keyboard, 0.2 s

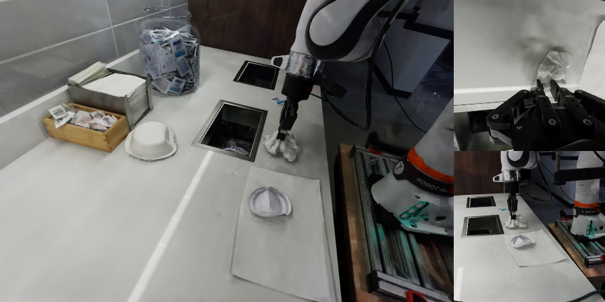R 197 371 505, -8 98 -20, -21 -21 -95, 20. Camera 416, 7 66 74, 99 -10 0

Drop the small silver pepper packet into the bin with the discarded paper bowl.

> d5 r1 s3 k6 q3 j3 x20
